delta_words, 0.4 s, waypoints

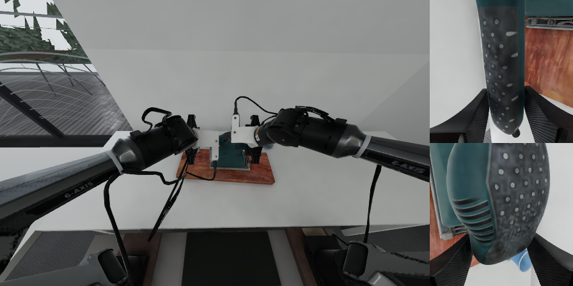R 135 340 323, -8 82 57, 2 -57 82, 61. L -76 336 324, -1 75 66, 2 66 -75, 37. Camera 526, 1 73 68, 100 -2 0

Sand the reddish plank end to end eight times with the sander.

R left 52 down 8 away 2 tipnear 2 cw 2 tipright 2 close 37 L left 63 down 2 away 2 tipleft 1 close 37
